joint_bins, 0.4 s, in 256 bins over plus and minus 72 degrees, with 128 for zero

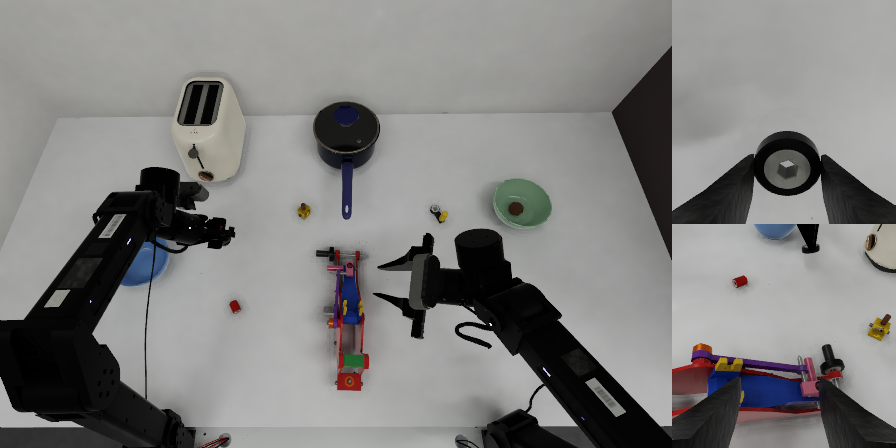R joints 21 68 50 -23 -43 -43, 261 -76 161, 23 84 -49, 97 -20 13, 45. L joints 1 102 79 -51 20 9, 387 251 74, 23 -34 -91, -21 -93 29, 33. Camera 56 -1 805, 44 1 -90, 0 -100 -1

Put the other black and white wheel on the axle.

135 135 128 139 131 128 132 107 110 102 155 153 92 0
